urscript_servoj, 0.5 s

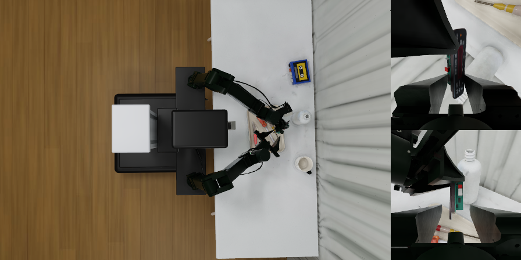R joints 23 102 46 30 -16 172, 413 -15 153, 67 63 -40, 67 -74 -5, 43. L joints -30 107 64 7 -6 -55, 460 30 158, 76 -29 -58, -19 75 -63, 26. Camera -3 -40 2009, 1 2 -100, 100 1 1
servoj([0.3988, 1.7772, 0.8107, 0.5308, -0.2762, 3.0073]) # right
rq_move(124) # right
servoj([-0.5152, 1.8675, 1.1234, 0.1186, -0.1123, -0.9543]) # left
rq_move(176) # left

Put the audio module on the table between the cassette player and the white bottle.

servoj([0.3749, 1.6694, 0.7360, 0.4909, -0.2958, 2.9921]) # right
rq_move(120) # right
servoj([-0.3283, 1.9564, 1.2458, -0.0860, 0.0720, -0.7078]) # left
rq_move(212) # left
